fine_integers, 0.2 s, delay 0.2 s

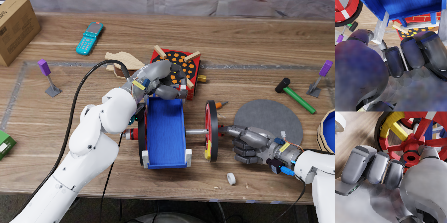R 446 -131 89, 14 99 1, -43 5 90, 28, tips -53 -141 238, -50 -180 238, -21 -141 139, -5 -146 136, 10 -155 126. L 544 -36 153, 9 -66 -75, 99 16 -2, 13, tips -42 152 224, -43 173 223, -19 147 133, 3 148 132, 18 156 121. Camera -6 14 848, 56 0 -83, 1 -100 1
44626,-13086,8918,-2942,19420,18937,2833,-5290,-14106,23849,-4992,-17971,23805,-2113,-14130,13887,-537,-14582,13584,974,-15540,12594,54387,-3587,15253,16282,19376,-6417,1287,-4198,15173,22373,-4319,17340,22348,-1877,14732,13305,265,14788,13196,1845,15649,12142

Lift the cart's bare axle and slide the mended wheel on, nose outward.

44464,-11679,8995,-2978,19394,18967,0,-5290,-14106,23849,-4988,-17964,23802,-2120,-14140,13874,-537,-14581,13584,974,-15540,12594,54285,-3793,15354,16320,19324,-6453,0,-4196,15173,22373,-4311,17320,22338,-1881,14740,13294,262,14793,13187,1845,15649,12142
